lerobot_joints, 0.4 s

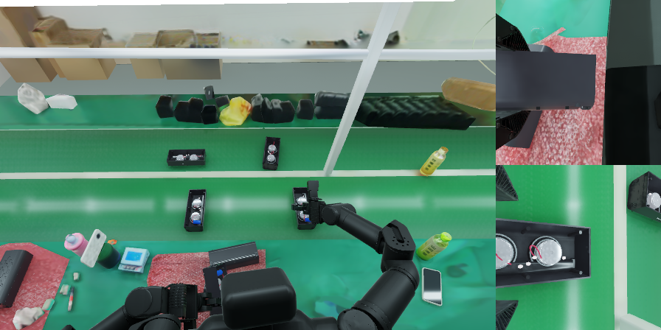R joints 108 -126 -88 -84 -110 23 -36, 608 -310 90, 59 -2 -81, -4 -100 0, 108. L joints 24 68 -3 -155 -46 -31 -66, 171 116 171, 13 -40 -90, 3 91 -40, 63. Camera -59 16 1244, 63 -4 -77, -7 -100 -1
{"right_j1.pos": 108.3, "right_j2.pos": -126.0, "right_j3.pos": -88.1, "right_j4.pos": -83.9, "right_j5.pos": -109.9, "right_j6.pos": 22.9, "right_j7.pos": -35.5, "right_grip.pos": 100, "left_j1.pos": 24.4, "left_j2.pos": 67.5, "left_j3.pos": -2.8, "left_j4.pos": -154.7, "left_j5.pos": -45.6, "left_j6.pos": -31.1, "left_j7.pos": -66.0, "left_grip.pos": 58}

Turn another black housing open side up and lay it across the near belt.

{"right_j1.pos": 102.9, "right_j2.pos": -124.8, "right_j3.pos": -88.3, "right_j4.pos": -89.8, "right_j5.pos": -112.0, "right_j6.pos": 33.1, "right_j7.pos": -37.8, "right_grip.pos": 100, "left_j1.pos": 18.6, "left_j2.pos": 62.0, "left_j3.pos": -7.4, "left_j4.pos": -154.5, "left_j5.pos": -52.7, "left_j6.pos": -30.2, "left_j7.pos": -63.7, "left_grip.pos": 21}
